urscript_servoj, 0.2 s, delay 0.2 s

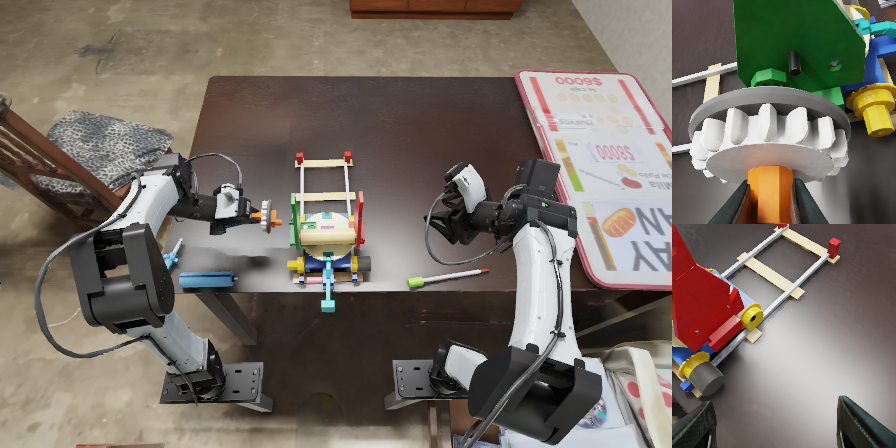R joints -20 69 66 -59 -45 -53, 288 -228 245, 55 56 -62, 71 -71 -1, 59. L joints 10 100 72 -60 55 108, 335 169 153, 17 -81 -57, -95 1 -30, 20. Camera -98 -2 843, 51 -2 -86, -2 -100 2
servoj([-0.3408, 1.2052, 1.1436, -1.0237, -0.7858, -0.9204]) # right
rq_move(101) # right
servoj([0.1756, 1.7389, 1.2490, -1.0388, 0.9626, 1.8906]) # left
rq_move(204) # left

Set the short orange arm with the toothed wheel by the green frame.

rq_move(98) # right
servoj([0.1608, 1.6964, 1.2209, -1.0296, 1.0614, 1.8661]) # left
rq_move(255) # left
